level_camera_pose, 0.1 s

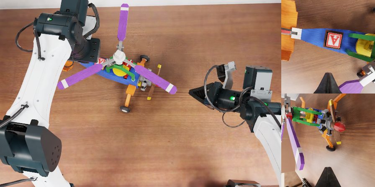R 153 731 282, -77 49 40, 54 84 1, 0. L -162 694 386, 4 96 27, 99 0 -15, 0. Camera 904, -1 93 36, 100 1 0
R538683321423549540554584501000 L459673346504596527599500485000

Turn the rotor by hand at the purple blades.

L459678345503596527599501485000
